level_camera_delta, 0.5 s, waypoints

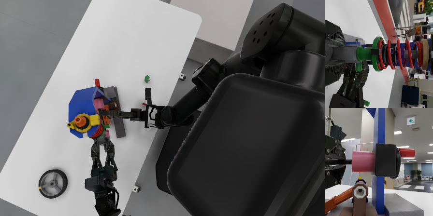R -255 858 128, -99 -11 5, -11 99 1, 11. L -242 820 14, -21 35 91, 97 0 23, 26. Camera 958, 0 98 18, 100 0 0

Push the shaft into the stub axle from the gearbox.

R499499500504501484489 L500500500500500500474
